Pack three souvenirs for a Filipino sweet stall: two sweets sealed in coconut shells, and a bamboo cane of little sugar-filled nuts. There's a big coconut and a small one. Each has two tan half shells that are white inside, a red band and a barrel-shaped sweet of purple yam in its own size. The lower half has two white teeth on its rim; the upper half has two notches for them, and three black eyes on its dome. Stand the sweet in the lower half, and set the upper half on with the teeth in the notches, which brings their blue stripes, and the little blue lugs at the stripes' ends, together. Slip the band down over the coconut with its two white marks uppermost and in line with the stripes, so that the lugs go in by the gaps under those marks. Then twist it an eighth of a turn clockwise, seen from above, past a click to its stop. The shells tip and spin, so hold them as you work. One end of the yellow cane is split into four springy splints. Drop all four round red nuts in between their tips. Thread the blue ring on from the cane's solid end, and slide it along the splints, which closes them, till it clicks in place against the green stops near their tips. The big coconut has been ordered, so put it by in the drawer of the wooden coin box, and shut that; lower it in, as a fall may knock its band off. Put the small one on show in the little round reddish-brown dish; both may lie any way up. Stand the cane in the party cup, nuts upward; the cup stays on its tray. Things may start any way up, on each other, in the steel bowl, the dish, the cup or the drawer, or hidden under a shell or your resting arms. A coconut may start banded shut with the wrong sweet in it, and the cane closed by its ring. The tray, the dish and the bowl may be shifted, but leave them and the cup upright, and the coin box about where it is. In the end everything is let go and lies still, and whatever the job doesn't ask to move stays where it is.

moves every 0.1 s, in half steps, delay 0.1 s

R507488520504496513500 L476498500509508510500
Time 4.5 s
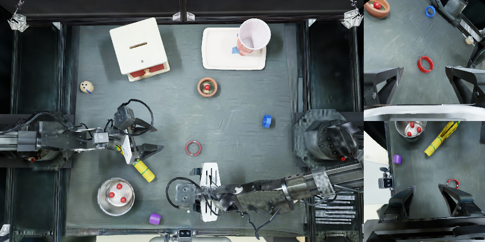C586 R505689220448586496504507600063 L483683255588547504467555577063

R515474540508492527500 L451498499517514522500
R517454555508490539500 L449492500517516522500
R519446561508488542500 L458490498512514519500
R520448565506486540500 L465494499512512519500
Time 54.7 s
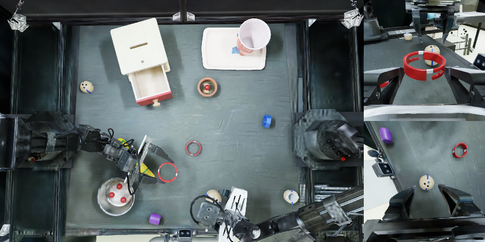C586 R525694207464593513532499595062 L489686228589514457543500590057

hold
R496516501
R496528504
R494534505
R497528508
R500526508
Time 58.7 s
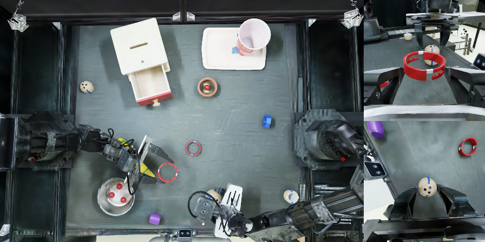C586 R525702208466593514532498595048 L489687228589514457543500590057

R499424511497494503490
R504436534496484504490
R510452556497476505490
R512468562497478505490
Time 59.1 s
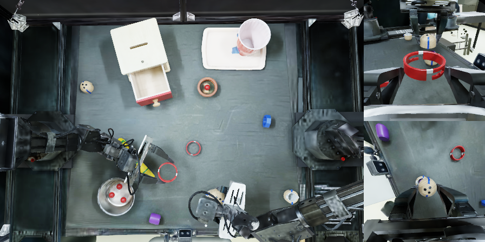C586 R526692213465593510522498597048 L489687228589514457543500590057

R512504556498480504490
R514534549497480503490
R516548545499482501490
R509548537497486503490
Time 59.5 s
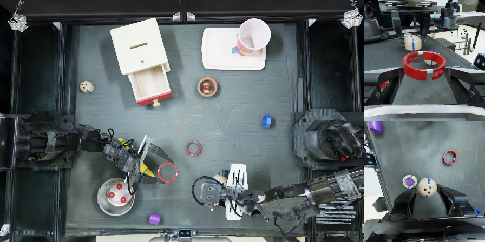C586 R528697224464593505510498599048 L489687228589514457543500590057

R508546527497490503490
R506542522499490501490
R506538516500492500490
R505526512
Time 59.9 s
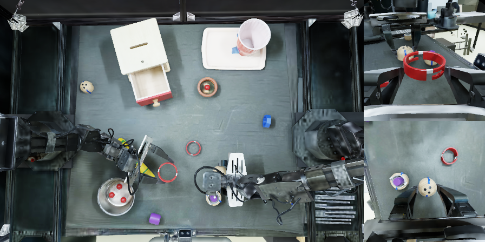C586 R529704228463593502504499600048 L489686228589514457543500590057

R504524504
R503522500
R503524500
R503522500
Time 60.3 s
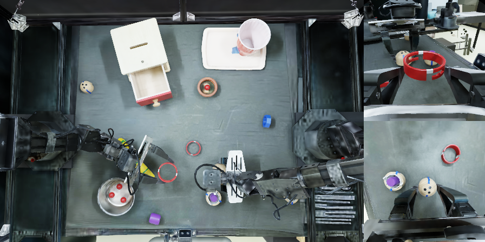C586 R530707229463593502503499600048 L489686228589514457543500590057

R501520499
R501520499
R503520500
R501512499
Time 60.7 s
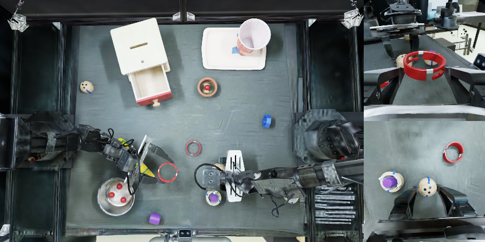C586 R529710229463593502503499600048 L489686228589514457543500590057

R501508499
R503506500
R503504500
R504504499
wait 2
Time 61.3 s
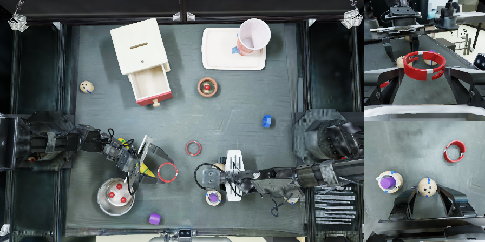C586 R530711229463593502503499600048 L489686228589514457543500590057

hold
hold
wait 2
R500502500500498500514
R500500500500498500514
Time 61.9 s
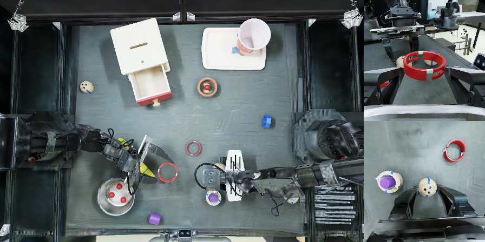C586 R530711229463593502503499600049 L489686228589514457543500590057

R500500500500500500512
hold
hold
hold
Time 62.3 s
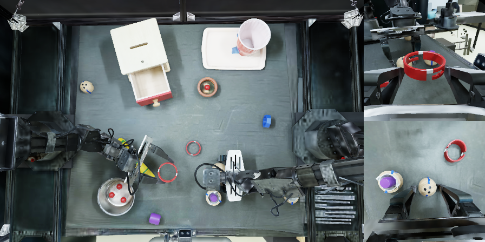C586 R530711229463593502503499600061 L489686228589514457543500590057

hold
R503482500
R506466500
R502442487500492500500
R498428477500484500500
R489430461499470499500
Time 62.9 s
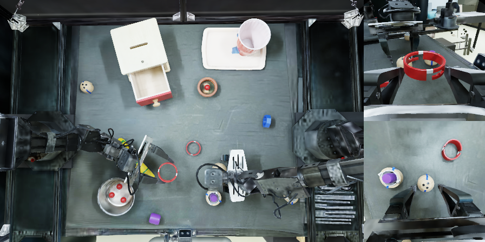C586 R532705229465594502499498600061 L489686228589514457543500590057

R482434449499460499500
R478444442499458499500
R478450442499458499500
R478462442499456499500
